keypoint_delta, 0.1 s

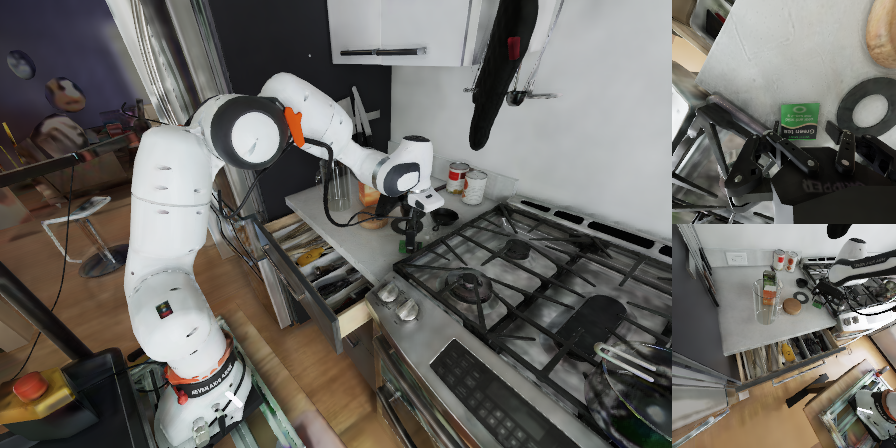R 186 579 691, 0 100 0, 28 0 96, 82. Camera 593, -6 57 82, 100 10 0

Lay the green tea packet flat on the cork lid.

R496510497499500496500500505
